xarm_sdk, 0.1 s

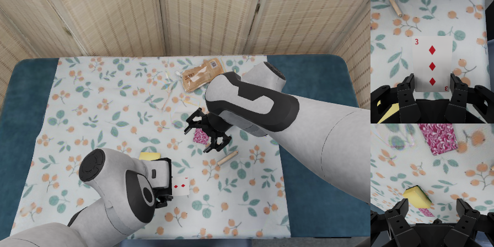R 494 -22 111, -27 55 -79, -63 -73 -28, 76. L 349 66 88, 0 -39 -92, -100 -6 3, 52. Camera 240 2 863, 38 2 -92, 1 -100 -1
right.set_servo_cartesian([494.0, -22.3, 111.2, -160.2, 32.7, -29.9])
right.set_gripper_position(763)
left.set_servo_cartesian([349.1, 66.0, 88.0, 178.4, -22.9, -86.2])
left.set_gripper_position(525)

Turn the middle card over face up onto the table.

right.set_servo_cartesian([520.4, -33.5, 84.7, -166.9, 21.3, -26.9])
right.set_gripper_position(764)
left.set_servo_cartesian([341.7, 66.5, 68.6, 179.4, -7.8, -85.3])
left.set_gripper_position(404)
